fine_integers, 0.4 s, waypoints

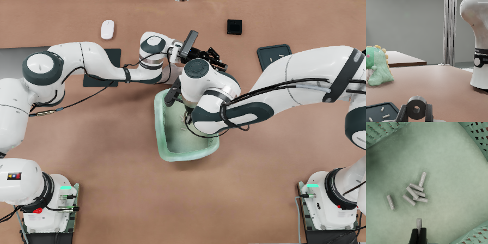R 284 -24 74, -2 0 -100, 88 -48 -1, 5. L 465 -145 147, -41 -91 0, -91 41 1, 21. Camera -94 18 1035, 35 0 -94, -1 -100 -1
28405,-2379,7378,-26987,-15940,264,477,46468,-14504,14713,8926,-13750,8885,2147

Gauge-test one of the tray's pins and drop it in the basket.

29188,-2964,11552,-27275,-15606,45,2978,46477,-14501,14711,8927,-13751,8886,0
